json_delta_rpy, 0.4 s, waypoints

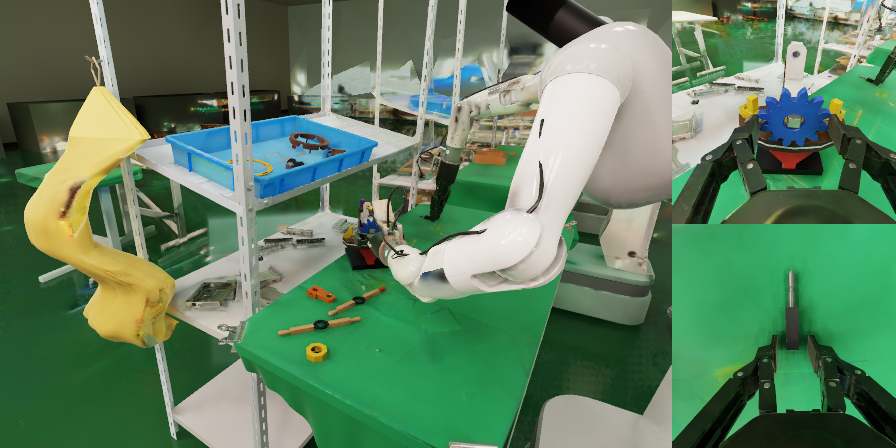R 417 -499 14, 18 -3 -98, -19 -98 0, 32. L 441 35 133, 60 -78 -18, -78 -62 9, 72. Camera 2 988 551, 47 -81 -35, -86 -51 0

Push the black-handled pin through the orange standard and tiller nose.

{"right": {"position": {"x": 1.8, "y": 0.5, "z": 0.0}, "rotation": {"roll": -0.1, "pitch": 0.3, "yaw": -0.1}, "grip": 0.00}, "left": {"position": {"x": -0.8, "y": -1.9, "z": 0.0}, "rotation": {"roll": 0.0, "pitch": 0.0, "yaw": -0.2}, "grip": 0.63}}
